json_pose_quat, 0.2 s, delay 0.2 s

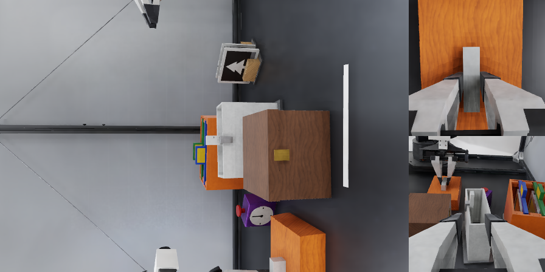R 185 -187 226, 2 100 -7, 100 -2 7, 20. L 96 230 52, 0 -41 -91, -100 0 0, 14. Camera -297 11 227, 98 1 -17, -17 0 -98
{"right": {"position": [0.185, -0.187, 0.226], "rotation": [0.459, -0.503, -0.530, -0.505], "gripper": 0.020}, "left": {"position": [0.096, 0.230, 0.052], "rotation": [0.149, 0.692, -0.691, 0.146], "gripper": 0.014}}

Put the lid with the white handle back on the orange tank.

{"left": {"position": [0.096, 0.230, 0.124], "rotation": [0.150, 0.693, -0.690, 0.146], "gripper": 0.000}}
